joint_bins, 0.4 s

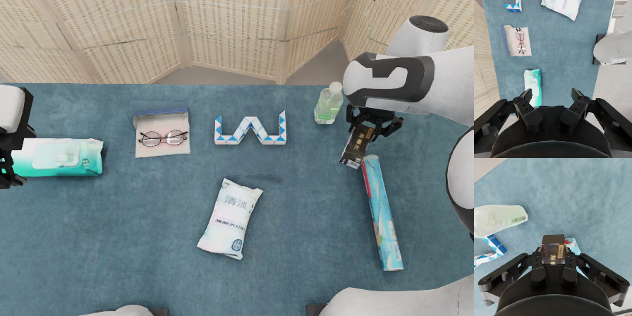R joints -24 13 12 -133 -2 135 -27, 469 -338 105, -17 6 -98, -47 -88 3, 41. L joints 7 -38 13 -149 9 112 59, 325 382 323, 1 0 -100, -100 0 -1, 85. Camera 67 0 903, 39 -1 -92, -3 -100 0

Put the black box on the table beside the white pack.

137 115 135 105 132 139 129 2 128 128 128 128 128 128 128 255
